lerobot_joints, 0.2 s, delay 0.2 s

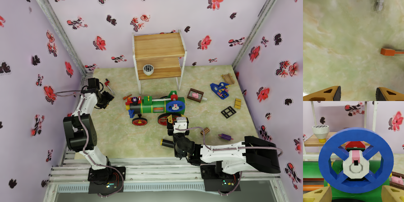R joints 76 76 28 49 76 -3, 227 -70 229, 100 1 -1, 1 -100 3, 46. L joints 6 100 74 -40 14 -40, 408 321 100, 40 -18 -90, 62 -67 41, 35. Camera -129 44 961, 53 1 -85, -1 -100 -2
{"right_j1.pos": 76.3, "right_j2.pos": 76.4, "right_j3.pos": 28.2, "right_j4.pos": 49.0, "right_j5.pos": 75.6, "right_j6.pos": -2.6, "right_grip.pos": 50, "left_j1.pos": 6.4, "left_j2.pos": 100.4, "left_j3.pos": 73.5, "left_j4.pos": -39.8, "left_j5.pos": 13.8, "left_j6.pos": -39.7, "left_grip.pos": 38}

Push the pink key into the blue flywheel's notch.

{"right_j1.pos": 76.3, "right_j2.pos": 76.4, "right_j3.pos": 28.2, "right_j4.pos": 49.0, "right_j5.pos": 75.6, "right_j6.pos": -2.6, "right_grip.pos": 50, "left_j1.pos": 2.7, "left_j2.pos": 102.5, "left_j3.pos": 68.5, "left_j4.pos": -20.3, "left_j5.pos": -7.7, "left_j6.pos": -31.8, "left_grip.pos": 36}
